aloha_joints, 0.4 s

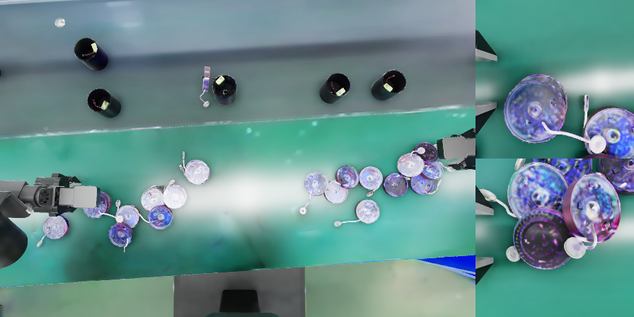R joints -14 -71 28 -75 17 -8 69, 364 -554 20, 0 0 -100, 100 6 0, 45. L joints 66 80 32 -124 -11 28 -57, 260 425 23, 1 0 -100, -100 3 -1, 45. Camera 266 4 866, 10 0 -99, 0 -100 0
[1.144, 1.397, 0.559, -2.169, -0.196, 0.480, -0.996, 0.42, -0.249, -1.247, 0.488, -1.318, 0.293, -0.148, 1.201, 0.42]

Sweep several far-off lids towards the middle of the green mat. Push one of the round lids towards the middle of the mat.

[1.139, 1.581, 0.452, -2.331, -0.029, 0.751, -0.825, 0.41, -0.154, -1.257, 0.470, -1.594, 0.287, 0.108, 1.200, 0.41]
